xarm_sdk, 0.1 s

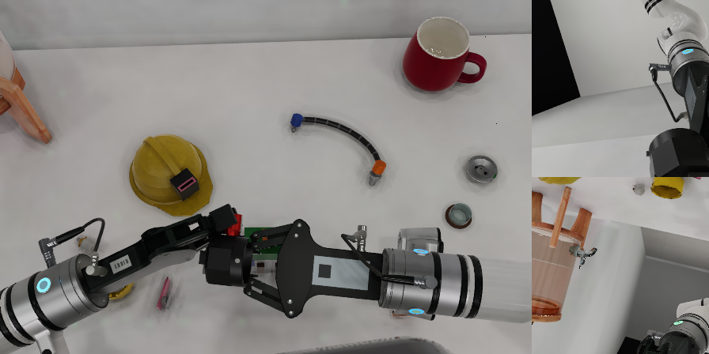R 264 28 241, 23 97 0, -94 22 -27, 18. L 293 34 280, 25 -94 25, 22 -20 -96, 14. Camera 98 21 775, 43 -5 -90, -12 -99 0
right.set_servo_cartesian([264.1, 28.5, 241.1, -90.9, 74.5, -14.2])
right.set_gripper_position(246)
left.set_servo_cartesian([292.9, 33.8, 280.1, -75.5, 9.0, -162.8])
left.set_gripper_position(199)

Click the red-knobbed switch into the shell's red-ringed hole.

right.set_servo_cartesian([263.9, 28.0, 241.0, -91.0, 74.5, -14.4])
right.set_gripper_position(62)
left.set_servo_cartesian([293.2, 33.6, 279.1, -75.7, 8.6, -163.3])
left.set_gripper_position(424)
